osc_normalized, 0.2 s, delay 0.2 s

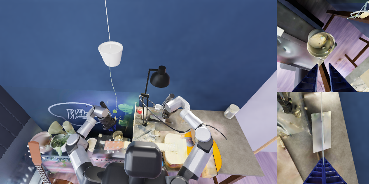R 555 -210 161, 35 15 -93, 92 -27 30, 2. L 458 218 21, 2 -27 -96, 58 -78 23, 24. Camera -128 0 1157, 68 2 -73, 5 -100 3

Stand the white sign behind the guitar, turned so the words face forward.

[0.001, -0.057, 0.027, 0.043, 0.054, -0.210, 1.00, 0.000, 0.000, 0.000, 0.000, 0.000, 0.000, 0.55]
